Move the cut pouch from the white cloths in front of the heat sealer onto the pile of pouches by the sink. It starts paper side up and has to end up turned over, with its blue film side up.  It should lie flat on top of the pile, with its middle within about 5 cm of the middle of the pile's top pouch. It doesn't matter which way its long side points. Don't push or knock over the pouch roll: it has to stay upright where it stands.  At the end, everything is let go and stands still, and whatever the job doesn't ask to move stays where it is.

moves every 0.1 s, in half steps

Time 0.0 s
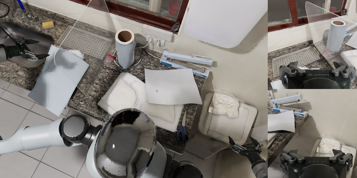C566 R635738293500562579600501499103e578696165 L393695394562558553565500424102e363679271

R497500505502498498484 L500488502504502501492
R493502507501494494484 L503476504508504500492
R492504510500494492489e504470497 L503470506510506500494
R490502510503494493500e505462495 L503468506510506500500
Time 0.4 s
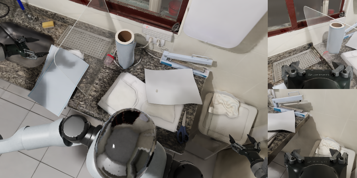C566 R634738295501560580600497502087e579694164 L393691394564556554562504422095e363679272

R487506509501492494500 L503468506512506500500
R490504510500494492500 L501468504512506500500
R490504510501494494500 L501474504508504500500
R489502508501494496485e504484499 L503474504508504500492
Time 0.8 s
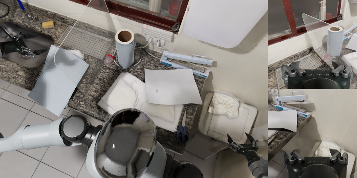C566 R633738296500560580599492506085e579691164 L394685395565552555559510420094e362680273

R489504508501494494485e504484499 L505472503510504500492
R490504510500494492489 L503468504513504502494
R488504512502494491500 L505468503513506502500
R488504512503492493500 L505470503512506500500
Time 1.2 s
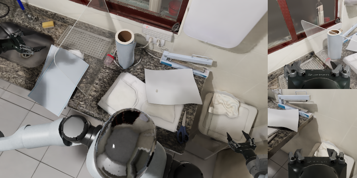C566 R631739298501559581599486510073e579690164 L395679395567548557556517419087e362681274

R488504510501492494500 L503470504510506500500
R493502507501496494500 L502476502508504500500
R492502510501496494486 L502476502509504502492
R490502510503494493486 L504472501511504502492
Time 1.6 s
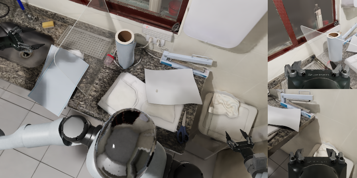C566 R630739300500558581597481513065e580690164 L396674396568545557553523419083e362682276

R488502512503492493490 L506468501513504502494
R488504512502494491500 L506470501513504502500
R488504512502494491500 L508468500513506502500
R486502511503492493500 L508470500513506502500
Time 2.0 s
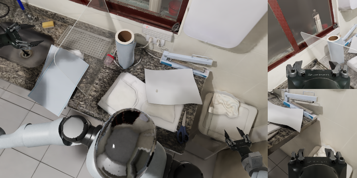C566 R628740302500557582595475517059e580690164 L397668396570541559550531419079e362683277

R490502512502494491488 L506470501515504501493
R488504514502494491488 L508468500515504501493
R486504513502492491492 L512468498513506502495
R488504512502492491500 L512470498513506502500
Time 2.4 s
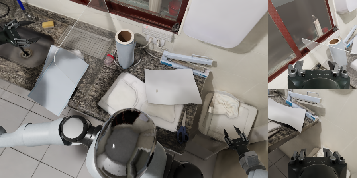C566 R627741304500555583593469521048e581690165 L398663396571537560548538421073e362684278

R488504514502492491500 L510470498515506501500
R488502512501494494500 L508476499511504502500
R488502512500494492490 L510476498513504502494
R486504513502492489490 L512474498515504503494
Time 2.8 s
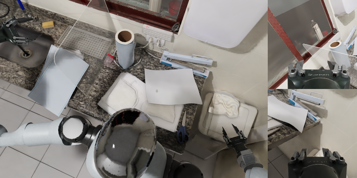C566 R625742306500555584589462525043e582690165 L400657395572532561544546423070e362685279

R485504515504492489493 L514472497515506503500
R485504515504492489500 L516472497517506505500
R486504513502492491500 L511476496513504504500
R487504515502492491494 L515478493515504503495
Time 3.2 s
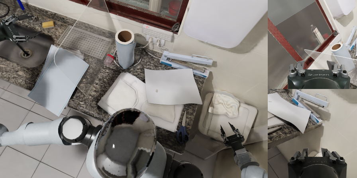C566 R623743309500553585585455528038e583690165 L403652395573528562541555427067e362687280

R485504517504490487494 L517476495520506506495
R479506520503490485500 L521478492520506506500
R483506517502492489500 L517482495515504505500
R481504518504490489500 L519488492517506505500
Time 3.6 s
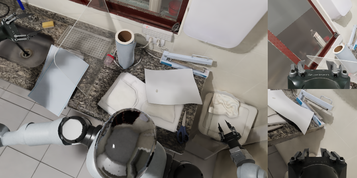C566 R620744312499551586578446533034e585691166 L406648393575523562535566434063e362689279

R483506519505490485500 L522490490520506506500e503502481
R479508520503490485500 L526490487520506508500e502500477
R483504516502492491500 L519496492514504508500
R486502513503492493500 L520496490511504504495
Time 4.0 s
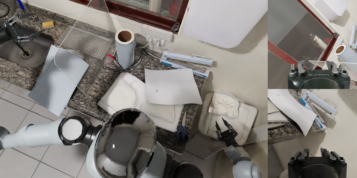C566 R617745315499549587570439536034e587691167 L410646391576518562530575441063e362690277

R488504512502494489500 L522496488513506504495
R488504512502494489500 L528494485513506506500
R484504513502492491500 L528494485513506504500e503504485
R487504515502492489500 L526496485513506504500e503502483
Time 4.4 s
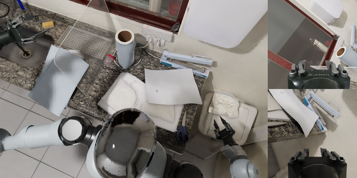C566 R616746317499548588564433538034e588691168 L415644389578515561525581448059e363692275

R486504513502494491500 L526500485511506504500
R486504513503494493500 L528498485511506504500
R488504510502494491500 L528496485511506504500
R488504510502494491500 L528498485509506504500
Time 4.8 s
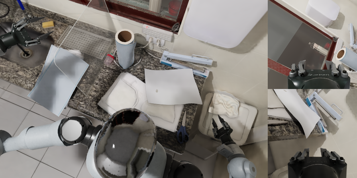C566 R614747319499547588558428539034e590691169 L420644386580512559521586453059e363694273

R488504510503494493500 L525498483509506504500
R488502512503494493500 L525498483511506502500
R492502510503496493500 L522498488509504502500
R489502508501496494500 L522500488507504503495
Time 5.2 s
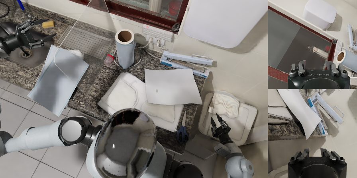C566 R613747321498545589553425539034e592691170 L425644383582511557518589457059e364695273

R487504509501496494500 L524498485509506502495
R490502510503496493500 L525498483509506502500
R490504510503496493500 L527498483509506502500e502502491
R490504510503494493500 L527498483509506502500
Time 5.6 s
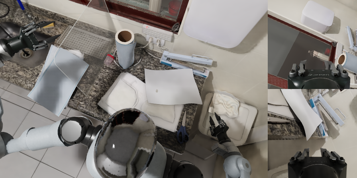C566 R611748323498544590547421540034e593691170 L430643380584509554514592463054e364697272

R488504510501494494500 L526500485507504503500
R492504510501496494500 L527498483507506503500
R493502507501498494500 L522498486507504503500
R491502508501496494500 L522498486506504501500
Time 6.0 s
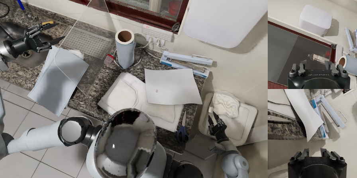C566 R610749324498544590542419540034e595691172 L435642377585508552512594467054e364698271

R490502510503496493500 L523500483506506501500
R490504510503496493500 L525500483509506502500
R489506508501496494500 L525498483509506502500
R490504510501496494500 L525500483507506503500
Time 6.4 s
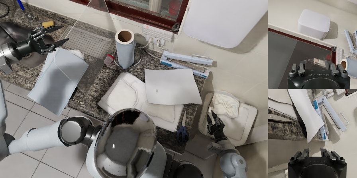C566 R608750326498543590537416540034e597691173 L439642373587506548509595471054e365699271

R490502510503496493500 L525498483506504501500
R490502510503494493500 L527498483508504500500
R491504508501496496500 L524500485507506503500e502514510
R493504507501496494500 L524502485505506503500e501514514
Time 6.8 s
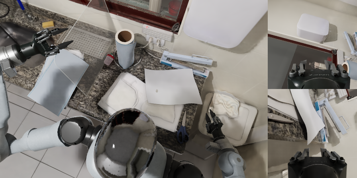C566 R607750328497542591532414540034e599691174 L444642370589505546507597476054e365701272

R493504507501496494500 L526500485506504501500
R494504509503496493500 L525500483506504501500
R494506509502496491500 L525500483507506503500
R493508507501498494500 L525500483507506503500
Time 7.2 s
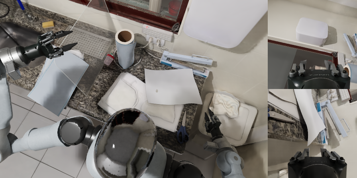C566 R606751329497541591526412540034e601690175 L448642368590504544506598479054e365703272

R493504507501498494500 L527500483506506501500
R492504510503496493500 L527500483506506501500
R490502510503496493500 L522500486506504501500
R493506507501496494500 L522500486507504503500e502514512
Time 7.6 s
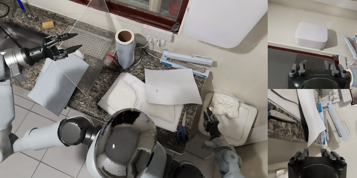C566 R604752331497539592521410539034e603690177 L454641364591503540504599484054e365704273

R493504507501496494500 L525500483507506503500e501514514
R493506507501496494500 L527500483506506501500
R493506507501496494500 L527502483506506501500
R494506509502496491500 L527502481506506501500
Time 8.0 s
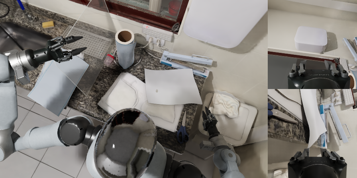C566 R603753332497539592515409539034e606690179 L459641361593502537503599488054e366705275

R494504509502498491500 L525500483506504501500
R493506507501498494500 L525500483507504503500
R491504508501496496500 L521500484505504503500
R491504508501496496500 L522500486504504501500
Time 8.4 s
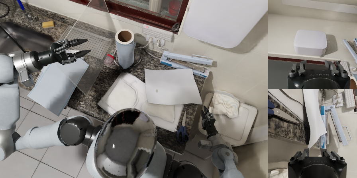C566 R602754334497538593510408538034e608690181 L463641358594502535501600491054e366706276

R495504507501498494500 L520498486506504501500
R495504505501498494500 L518502486504504501500
R495502505 L516500489504504501500
R495502505501498496500 L516500489
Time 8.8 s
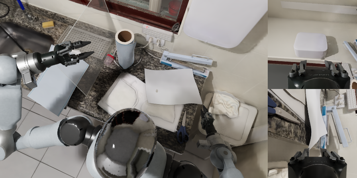C566 R601755335497537593506407537034e610689183 L466641356595501533501600494054e366706276

R495502505 L514500489504504499500
R495504505502498498500 L513500491e502508512
R497502505 L511502494e500508512
R498502502499498496500 L511502492502502502500
